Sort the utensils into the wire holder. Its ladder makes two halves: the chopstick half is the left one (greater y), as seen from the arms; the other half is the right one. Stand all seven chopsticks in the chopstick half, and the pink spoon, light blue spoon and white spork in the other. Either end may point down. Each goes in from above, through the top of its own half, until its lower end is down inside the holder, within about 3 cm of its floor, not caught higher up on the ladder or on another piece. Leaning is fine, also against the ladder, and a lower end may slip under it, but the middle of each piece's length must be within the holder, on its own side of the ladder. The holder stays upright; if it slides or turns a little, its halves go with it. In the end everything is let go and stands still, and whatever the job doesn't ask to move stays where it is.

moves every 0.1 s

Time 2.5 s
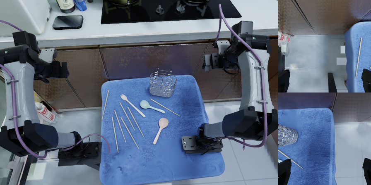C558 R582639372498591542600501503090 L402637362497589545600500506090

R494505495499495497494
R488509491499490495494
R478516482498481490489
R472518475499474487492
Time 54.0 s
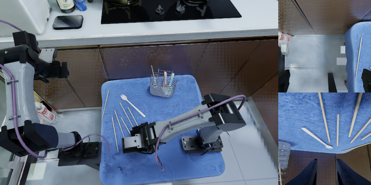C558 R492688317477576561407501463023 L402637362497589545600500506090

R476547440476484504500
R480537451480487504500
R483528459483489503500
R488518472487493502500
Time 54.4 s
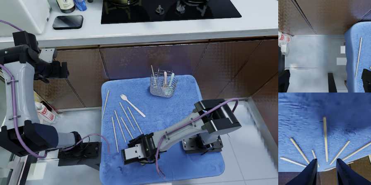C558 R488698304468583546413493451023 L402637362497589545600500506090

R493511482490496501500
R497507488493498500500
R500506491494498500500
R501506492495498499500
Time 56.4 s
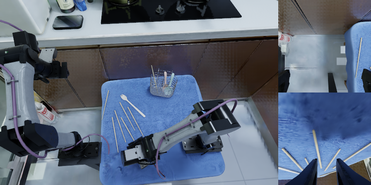C558 R486700301466585540414490449023 L402637362497589545600500506090

R501503497
R501503498
R501502498
R501502498
R503505498499500498500
R504508499499500497500
R505509499499500496500
R507511500500500495500
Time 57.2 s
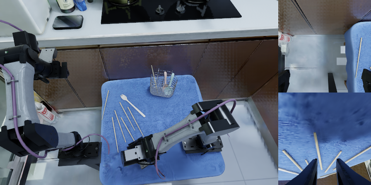C558 R487701301467585540414491449023 L402637362497589545600500506090

R508511500500500495500
R508511500500500494500
R508511500500500495500
R508512500500500494500
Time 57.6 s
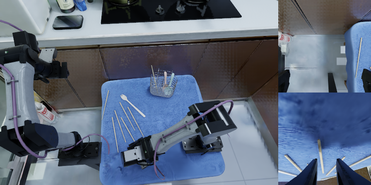C558 R488704301470586541414494449023 L402637362497589545600500506090

R507510500500500495500
R507510500500500495500
R507510500500500495500
R507509500500500495500
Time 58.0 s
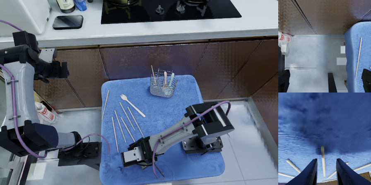C558 R489706301472586542414497449023 L402637362497589545600500506090

R508510500500500495500
R508510500500500495500
R508510500500500495500
R508511500500500494500
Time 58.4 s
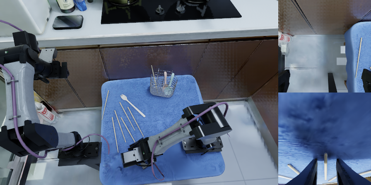C558 R489708301474587542414499449023 L402637362497589545600500506090

R509511500500500494500
R509511500500500494500
R500500500500500500500
hold
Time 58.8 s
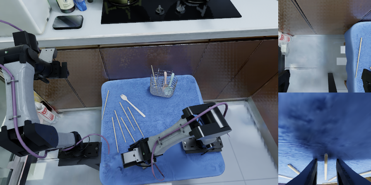C558 R489708301474586543414499449023 L402637362497589545600500506090

R501500500
hold
R501500500500500499477
R501500500500500499477
R501500500500500499491
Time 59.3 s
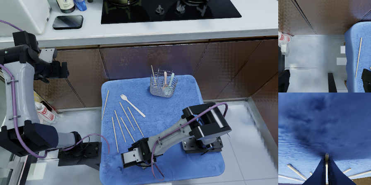C558 R489708301474586543414499449003 L402637362497589545600500506090

hold
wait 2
R501489500
R501479500
R498462509495508506499
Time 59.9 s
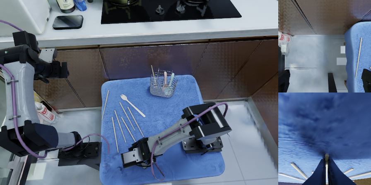C558 R490707302476587544414502449003 L402637362497589545600500506090

R493447517490516513499
R489436527485526521499
R488435534482532525499
R490439536479534526499
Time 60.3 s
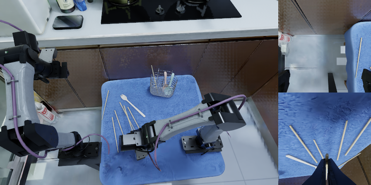C558 R487689311469587539406480472003 L402637362497589545600500506090

R492443535477535526499
R491443535476535528499
R489441534476535530499
R488440535476535531499
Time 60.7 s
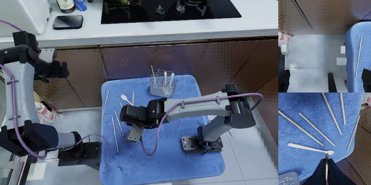C558 R486674325462586535411456512003 L402637362497589545600500506090

R488438535476534532499
R488437536476534534499
R490437536475533535499
R491435536475533536499
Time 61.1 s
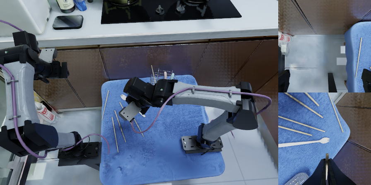C558 R484660338453582533433443547003 L402637362497589545600500506090

R492433537475532537499
R494431538476532538499
R497430539477531539499
R499429540478531540499
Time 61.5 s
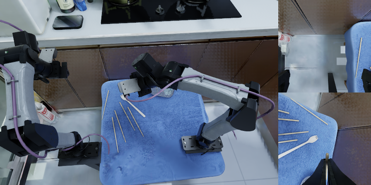C558 R485645354442574535477444580003 L402637362497589545600500506090

R501427542479531540499
R503425543480532541499
R506425545480533541499
R514433545480534539499
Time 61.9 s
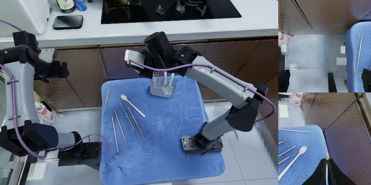C558 R489628368435562544523461589003 L402637362497589545600500506090

R522440546479534537499
R537454545479535532499
R549464542479536528499
R554479532481532520499
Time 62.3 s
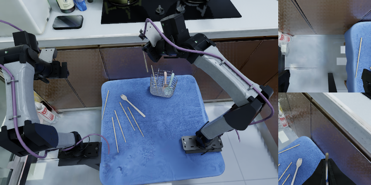C558 R503618383440557557562488577003 L402637362497589545600500506090

R553489522483527514499
R542494513487519510499
R533494507491514508499
R517490503496508507499
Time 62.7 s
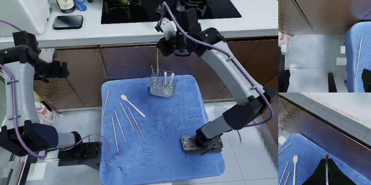C558 R517622389452564559578502562003 L402637362497589545600500506090

R506486500500504507499
R500482500503501507499
R498480501504501507499
R498479501504500506499
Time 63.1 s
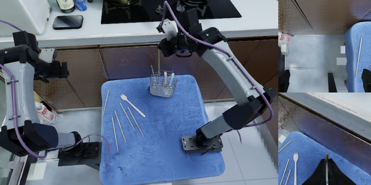C558 R519623388453566558579504561003 L402637362497589545600500506090

R499479502505500506499
R498479502505500506499
R498481503505500506499
R498481503505500506499
R498481503505500506499
R498481503505500506499
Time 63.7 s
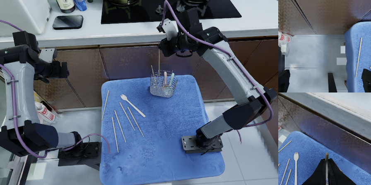C558 R519622388452566558579504561003 L402637362497589545600500506090

R498481503505500506499
R498481503505501506499
R498483503505501505499
R499487502504501504499
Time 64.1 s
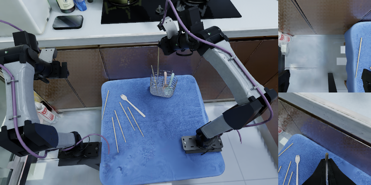C558 R518620388451564559579505561003 L402637362497589545600500506090

R499490501503500503499
R500490501503500503499
R500491501503500502499
R500491501503500502499
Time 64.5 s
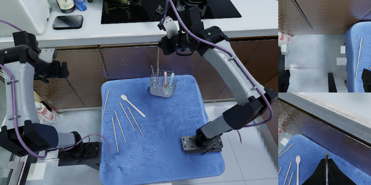C558 R518620389450564559579506561003 L402637362497589545600500506090

R500491501503500502499
R500491501503500502499
R500491501503500502499
R500491501503501502499
R500491501503501502499
R500491501503501502499
R500500501505501502499
R500508501506501502499
R501523499505501501499
R501533499504501500499
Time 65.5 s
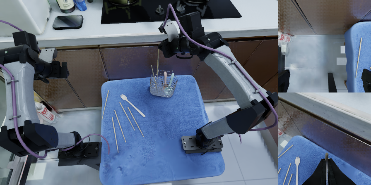C558 R519624388449561561579506561003 L402637362497589545600500506090

R500542500503501500499
R501547499503501500499
R500549499504501501499
R500548498505501501499
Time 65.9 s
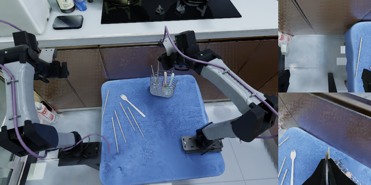C558 R520642385450563559579507560003 L402637362497589545600500506090

R499545499506501501499
R498542499506501502499
R497532500506501502499
R498525501506501502499
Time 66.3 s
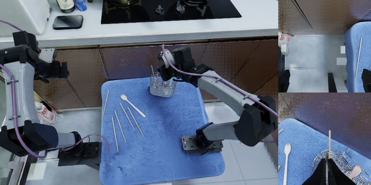C558 R520657383450563559579507561003 L402637362497589545600500506090

R498510503506501502518
R498502503505501501518
R499498502504501501514
hold
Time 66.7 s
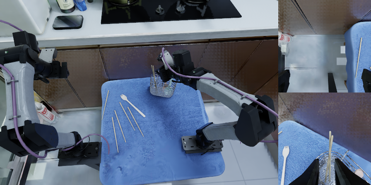C558 R520658384448560561579506561019 L402637362497589545600500506090

hold
R501503498
R501503498
R501504498
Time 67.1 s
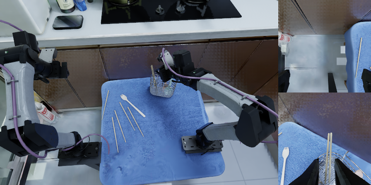C558 R520658384448559562579506561019 L402637362497589545600500506090

R500504498
R501504499
R500504499
R501503499
R501504499
R501504499
R500503499
R501504499
R501504499
R501504499
R501504499
R501504499
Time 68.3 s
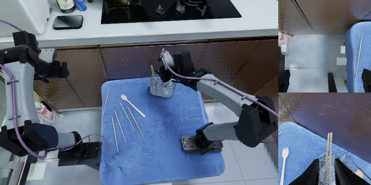C558 R520658384448559562579505561019 L402637362497589545600500506090

R501503499
R500502499
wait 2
R502492496
R504483494
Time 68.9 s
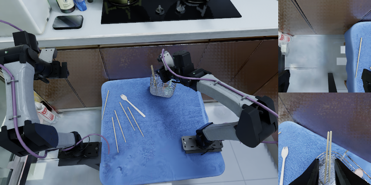C558 R520658384449559562580505560019 L402637362497589545600500506090

R494474485495500497500
R483467479489500494500
R466477470480501489500
R458501463472504483500
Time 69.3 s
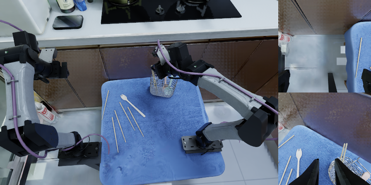C558 R510644378448563557577507563019 L402637362497589545600500506090

R461543461464506477500
R469568463461508473500
R479579469462510472500
R481576473465509474500
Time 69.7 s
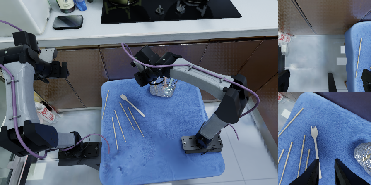C558 R494662367467589532580509559019 L402637362497589545600500506090

R480571473468508476500
R478568472469507478500
R479566470469506479500
R480565468468505480500
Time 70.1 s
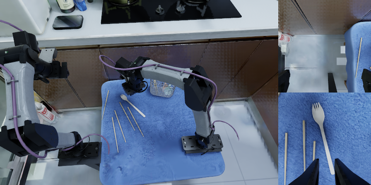C558 R485681363486598511585507553019 L402637362497589545600500506090

R486558468471505481500
R490551469473504482500
R496538471477504485500
R500528474480503487500
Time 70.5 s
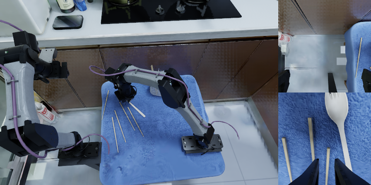C558 R477699357500599488588506548019 L402637362497589545600500506090

R507516479485502489500
R510508483489501491500
R512504485491501492500
R511504486492501493500
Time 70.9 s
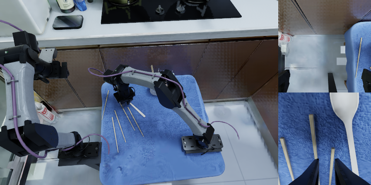C558 R476701355503599483588505547019 L402637362497589545600500506090

R510504488493500494500
R510505488493500494500
R510505488493500494500
R510505489493500494500
R510505489493500494500
R510505489493500494500
R510505489493500494500
R510505489493500494500
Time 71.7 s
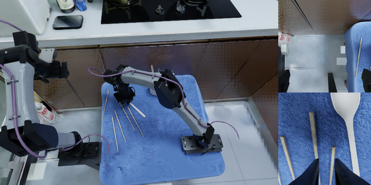C558 R476701354503598482589506546019 L402637362497589545600500506090

R510505490494500494500
R509504492496500495500
R506501495497500497500
R504500497
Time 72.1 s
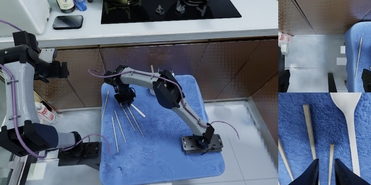C558 R478702353506597478589504546019 L402637362497589545600500506090

R504500497
R503500498
R503500498
R503500498
R503500498
R503500498
R503500499
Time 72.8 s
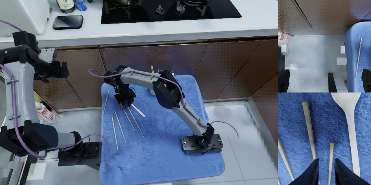C558 R478702352507597478589504546019 L402637362497589545600500506090

R502500499
R502500499
R503503499499500498500
R504506498499500497500
R505507498499500496500
R506508497498500496500
R506508497498500495500
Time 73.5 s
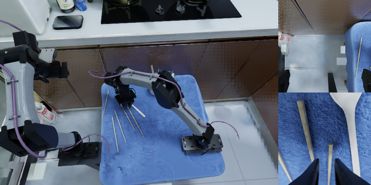C558 R479704352509597476589503546019 L402637362497589545600500506090

R506506498499500496500
R505507498499500496500
R506508498499500496500
R506508498499500496500
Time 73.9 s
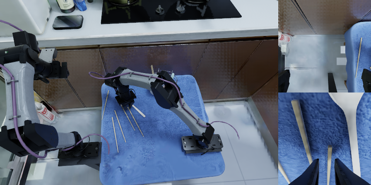C558 R479706351511596475589502546019 L402637362497589545600500506090

R506509497499500496500
R506509497499500496500
R506508497499500496500
R507510497498500495500
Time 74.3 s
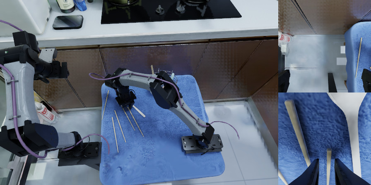C558 R480707351512596474589501545019 L402637362497589545600500506090

R507512497498500495500
R506510497498500496500
R506509498499500496500
R507512497498500495500
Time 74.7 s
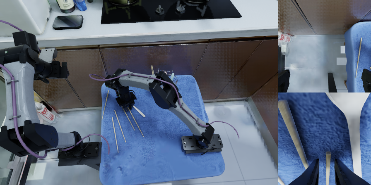C558 R480709351513596474589500545019 L402637362497589545600500506090

R500500500500500500500
hold
hold
hold
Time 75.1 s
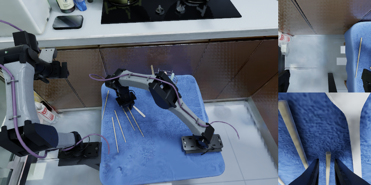C558 R480709351514595474589500545019 L402637362497589545600500506090

R500501500500500500481
R500501500500500500481
R500501500500500500494
hold
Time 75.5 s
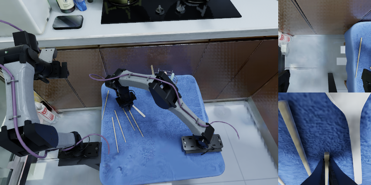C558 R480709351513595474589500545004 L402637362497589545600500506090

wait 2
R501491500
R501481500
R505465503503500503497
R509450505507500505497
R517432510514501510497
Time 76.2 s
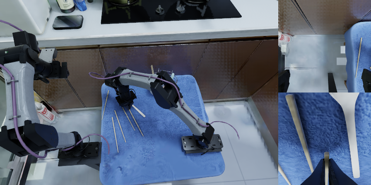C558 R481703351511596475589501545004 L402637362497589545600500506090

R521417515521501515497
R524411523528502520497
R524413531533503523497
R525419534534503522497
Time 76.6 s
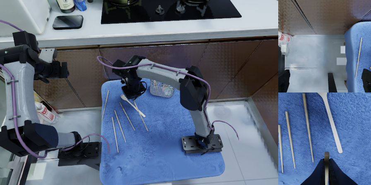C558 R489677353492600496589509545004 L402637362497589545600500506090

R524422535534503521497
R523422534533503518497
R523421534532503517497
R525419532532503515497
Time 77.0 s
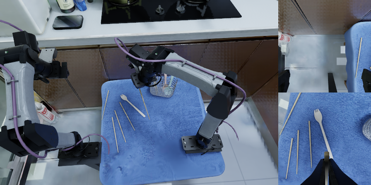C558 R496654361473593524588515545004 L402637362497589545600500506090

R527418531531503513497
R529417530531503512497
R528414530531503512497
R531414536535503512497
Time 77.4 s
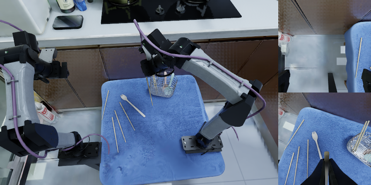C558 R503637366464584542588514546004 L402637362497589545600500506090

R535415540539503511497
R536435547540502509497
R533456550540501506497
R523476546535500503497
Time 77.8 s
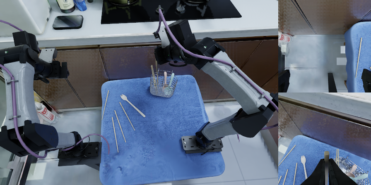C558 R515623380460562567588506547004 L402637362497589545600500506090

R512480540531498503497
R503472527525497504497
R500465516521498506497
R499462508517498506497
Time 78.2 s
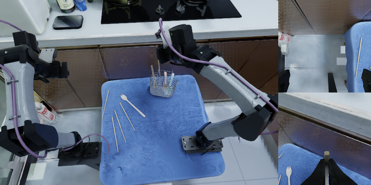C558 R517624388459553575587498549004 L402637362497589545600500506090

R501468504513499506497
R502474502510500505497
R503477502509500504497
R503477502509501504497
R503477502509501504497
R503477502509501504497
R503477502509501504497
R504477502509501504497
R504477502509501505497
R503478502509501504497
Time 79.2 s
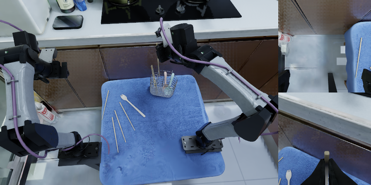C558 R516623388458550576587498550004 L402637362497589545600500506090

R503478502509501504497
R504478502508501504497
R504478502508501504497
R504478502508501504497
R504478502508501504497
R504478501508501504497
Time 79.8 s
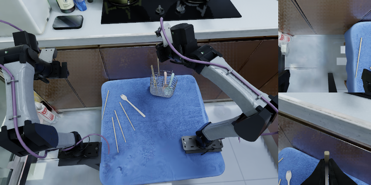C558 R516622388458549576587498550004 L402637362497589545600500506090

R504480501508501504497
R503484501506501503497
R502491502504501502497
R502495503503501501497
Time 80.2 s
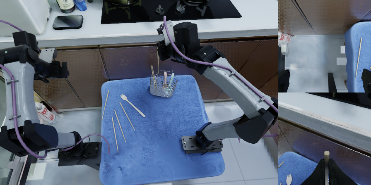C558 R517618388456545578587498550004 L402637362497589545600500506090

R502495503
R502496503
R502496502
R502496502
R502505503503501501497
